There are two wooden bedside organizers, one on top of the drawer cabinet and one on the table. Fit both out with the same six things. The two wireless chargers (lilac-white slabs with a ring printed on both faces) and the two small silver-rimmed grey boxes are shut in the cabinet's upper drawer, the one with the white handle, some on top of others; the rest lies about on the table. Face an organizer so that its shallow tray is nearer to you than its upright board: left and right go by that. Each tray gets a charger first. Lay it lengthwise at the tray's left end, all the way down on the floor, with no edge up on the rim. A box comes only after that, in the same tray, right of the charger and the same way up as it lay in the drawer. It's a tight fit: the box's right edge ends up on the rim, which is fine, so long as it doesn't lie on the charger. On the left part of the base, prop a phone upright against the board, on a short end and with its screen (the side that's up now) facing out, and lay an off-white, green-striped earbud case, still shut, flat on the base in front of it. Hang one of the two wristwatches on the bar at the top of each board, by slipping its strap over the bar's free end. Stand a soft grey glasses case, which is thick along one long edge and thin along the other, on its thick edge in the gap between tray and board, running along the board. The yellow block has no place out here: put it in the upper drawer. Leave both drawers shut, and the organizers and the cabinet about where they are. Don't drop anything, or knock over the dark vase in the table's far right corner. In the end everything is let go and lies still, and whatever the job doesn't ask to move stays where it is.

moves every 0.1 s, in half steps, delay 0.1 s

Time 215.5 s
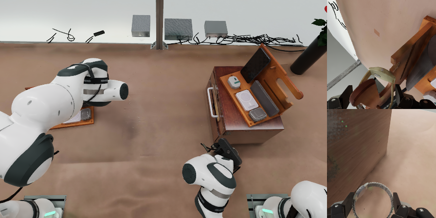C563 R590734312569564535551492414069e586622200 L391718391419546537509571430074e416609282

R557430462450492498490 L539480483
R555440464454494499490 L543476481
R557440466454492499490 L549470473
R561438468452490497490 L551468470
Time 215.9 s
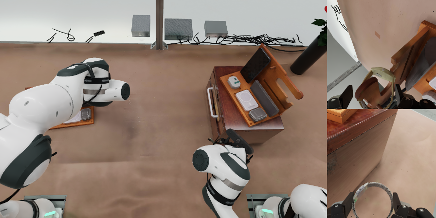C563 R596723311567570525555476420069e595611202 L395716391420547538509571431074e415608281

R559444474456490495490 L547472469
R561440478456490493490 L549472469
R565438482454490493490 L551472468
R561444484458490493490 L547474469
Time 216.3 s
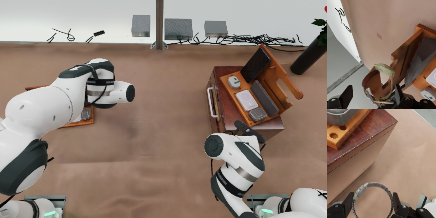C563 R601714310565574517560464428069e602605204 L400712388420546540507572431074e415606278

R562440488456490493490 L551474468498494502500
R564436490456490491490 L553472468498494502500
R558440490458490491490 L547476469496494502500
R558434496458490491490 L551474468496494502500
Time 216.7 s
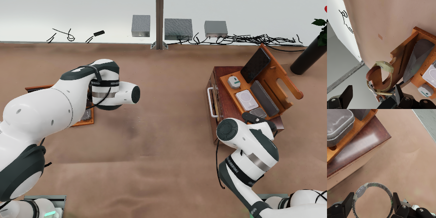C563 R609705311565576508564451441069e607602204 L407709386421546540507573432074e415605276

R558428500456490491490 L553474466496494502500
R554434500458492491490 L549476467496494504500
R556430504456492491490 L551474466494494504500
R560428508454492489490 L553474466494494504500
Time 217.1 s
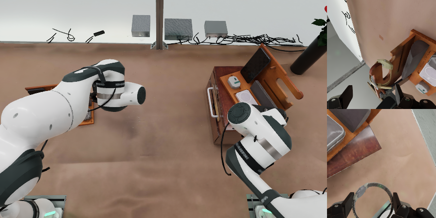C563 R615694312565576499568442455069e609600206 L412705383421545541507573433074e415604274

R558436510456494489490 L549478467494494504500
R561434518454494491490 L537486473492496504500
R563432524452494491490 L525492477492496502500
R561438524456496491490 L515498480492494502500
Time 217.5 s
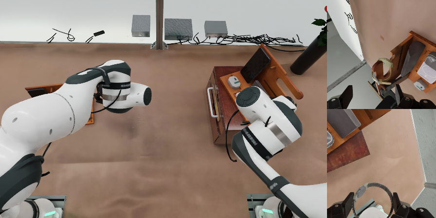C563 R621684313567574491569434471069e611597210 L418702381421545541507574433074e416604273

R561436530454496491490 L511500482492494502500
R565432534452494491490 L511500482492494504500
R561440532454494491490 L511500482492494504500
R563440542454494491490 L510498486494496504500
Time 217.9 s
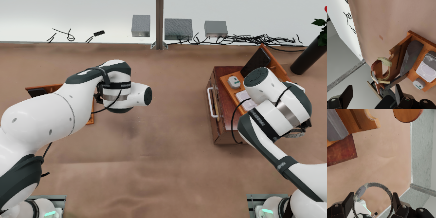C563 R628673317569570482570429491069e612592219 L418702379420546539508573432074e416604273

R563442548454494491490 L510500492
R557452546460498489490 L508502498
R550462550462498491490 L504506502
R546470549464500491490 L500506506
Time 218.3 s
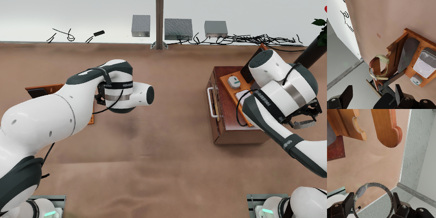C563 R633666322571566476569428505069e613589228 L419701378419546537509571431074e416604272

R543476547466500491490 L498506506
R539482539474502491490 L498506506
R535490537476502489490 L498504506
R533492535478502489490 L498500504
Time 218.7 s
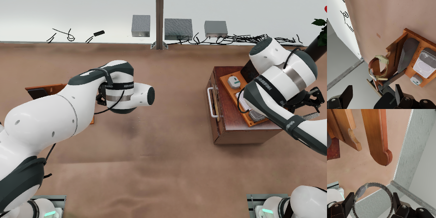C563 R635663327571563470569429516069e616587238 L420702378419545537508571430074e417605273

R531494533480502489490 L498498504
R531494533482502489490 L498498502
R531494533482502489490
R531496531482500487490
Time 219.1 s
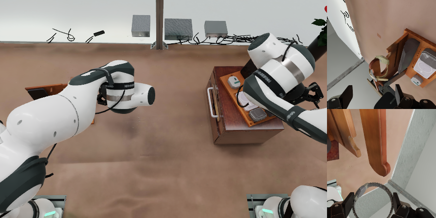C563 R636663330572562468569431521069e618586244 L420702379419545537508572431074e418605273

R531496529482502487490
R529498525486502490490
R529498519488504490490
R530496515490504490490
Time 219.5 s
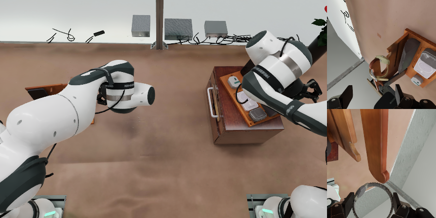C563 R636663333573560467568431524069e619585249 L419702379419545537508572431074e418605273

R530496513490504488490
R530496511492504488490
R532496511492504488490
R526502513492504492490
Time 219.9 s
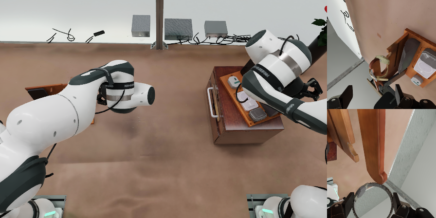C563 R637662333574559466567430525069e619585250 L419702379419545537508572431074e418605273

R516506510494504494490
R506508508
R500506504
hold
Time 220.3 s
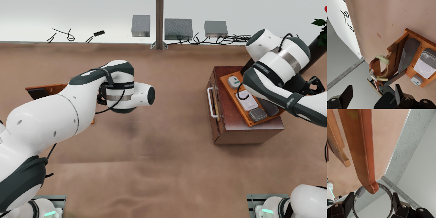C563 R640662335575555463566429527069e621585255 L419702379419545537508572431074e418605273

R498498496
R498496494
R500496494
R502496494
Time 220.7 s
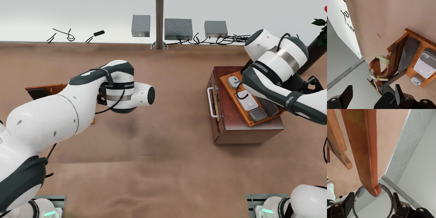C563 R640663335575555462565429526069e621585256 L419702379419545537508572431074e418605273

R502496494
R502496494
R502496494
R502496494
R502498494
R502500494
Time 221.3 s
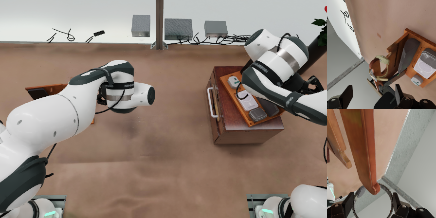C563 R640662335575555463565429526069e621585256 L419702379419545537508572431074e418605273

R502504494
R502506496
R502506496
R500504498
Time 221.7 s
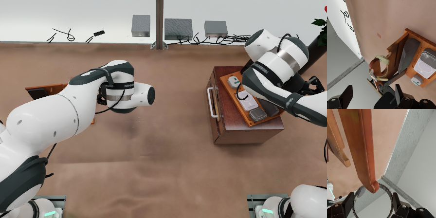C563 R640662334575554463565428526069e621585255 L419702379419545537508572431074e418605273

hold
hold
hold
R496504512498498502490
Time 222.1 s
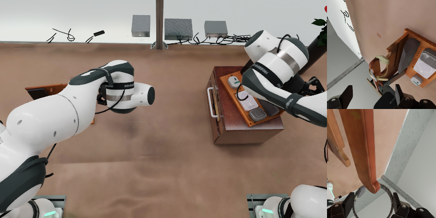C563 R640662334575554463565428526069e621585255 L419702379419545537508572431074e418605273

R491506524496496500490
R485506536
R480506549
R476506563
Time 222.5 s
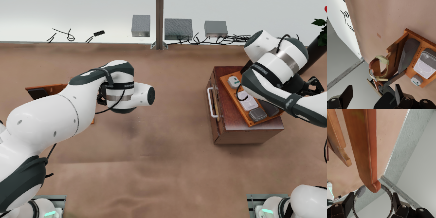C563 R639662334576554463564428527069e621585256 L419702379419545537508572431074e418605273

R474508569
R474508571
R472508571496504498490
R472508571496506498490
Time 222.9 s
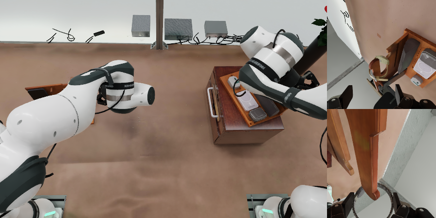C563 R637662341576554465564429529069e623586262 L419702379419545537508572431074e418605273

R470510569496506498490
R470512569498506498490
R472512567498506498490
R474516561498506498490
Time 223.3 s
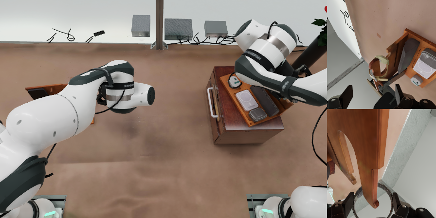C563 R635662348577554465563429530069e626588272 L419702378419545537508572431074e418605273

R476518555498506500490
R480522549498506500490
R483524545498506498490
R487518536500506498490
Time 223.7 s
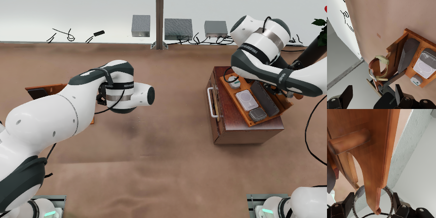C563 R632664354577554465564429530069e627590279 L419702378419545537508572431074e417605273

R491516528500506498490
R493512522500506498516
R497508518500506496516
R497506518500506496516
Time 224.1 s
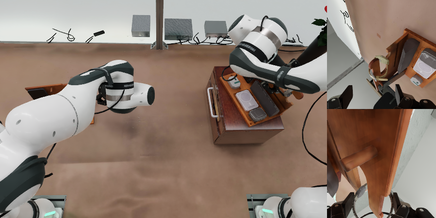C563 R631665356576554465564429530075e628592282 L419702378419545537508572431074e417605273

R498508516498506496510
R496512516498506500500
R496516514
R496516510
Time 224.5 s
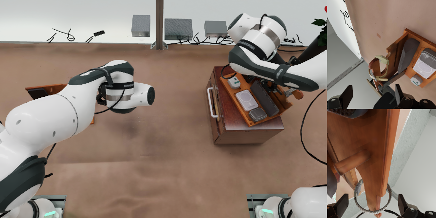C563 R631664357577553464563428528085e628593284 L419702378419545537508572431074e417605273

R498510504
hold
R498496496
R500492496
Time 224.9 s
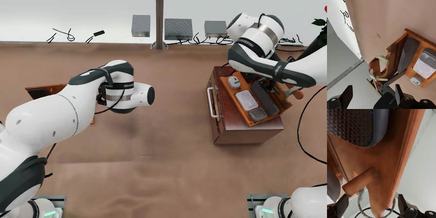C563 R630666358576553462564429529085e629594288 L419702378419545537508572431074e417605273

R498490498
R496490500
R482480507
R466470515
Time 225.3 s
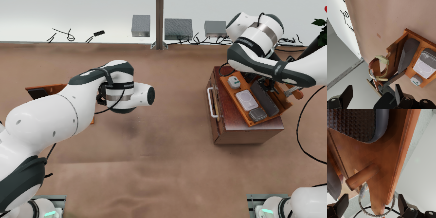C563 R630665358576553462564429529085e629595288 L419702378419545537508572431074e417605273

R449464524
R441464530
R439468534
R439472536
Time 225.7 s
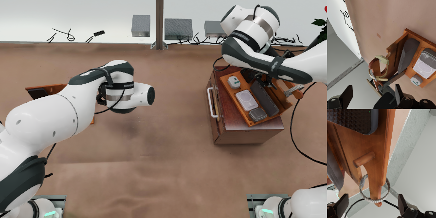C563 R623658360577553464563428529085e626596291 L419702378419545537508572431074e417605273

R441474538
R441474538
R439474538
R439474538
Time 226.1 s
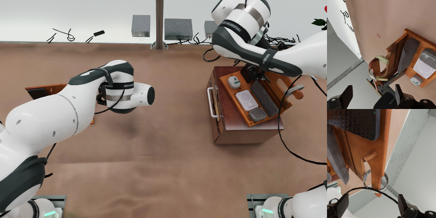C563 R615653364577553464563428529085e622602297 L419702378419545537508572431074e417605273

R437472538
R437470538
R455482531
R471494521496500504500
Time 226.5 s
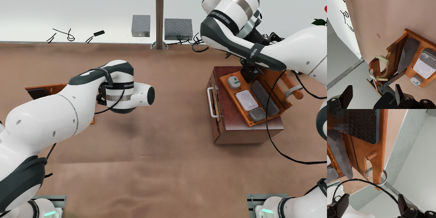C563 R607647368577552464562427527085e615609303 L419702378419545537508572431074e417605273

R488502514
R498502510
R500500508
R500498508
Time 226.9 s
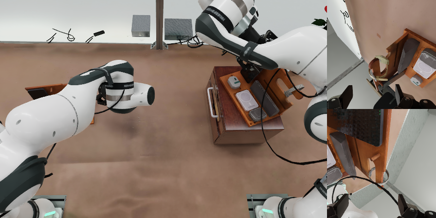C563 R604647370576553462563428527085e611613306 L419702378419545537508572431074e417605273

R498498506
R496500504
R498502502
hold
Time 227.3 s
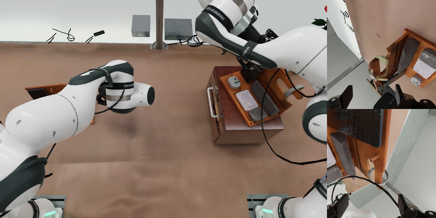C563 R604647371576553463564428529085e611613306 L419702378419545537508572431074e417605273

hold
hold
hold
hold
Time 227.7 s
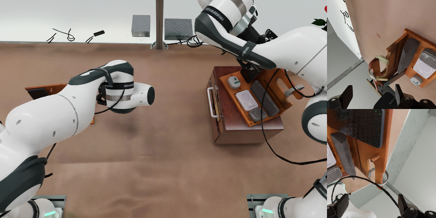C563 R604647371576553463563428529085e611613306 L419702378419545537508572431074e417605273

hold
hold
hold
hold
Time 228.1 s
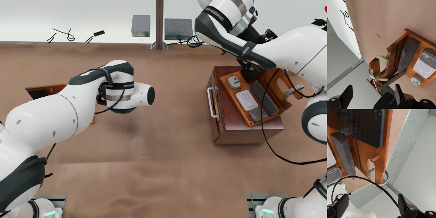C563 R604647371576553463563428529085e611613306 L419702378419545537508572431074e417605273

hold
hold
hold
hold
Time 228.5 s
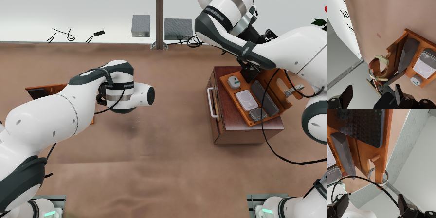C563 R604647371576553463563428529085e611613306 L419702378419545537508572431074e417605273

done
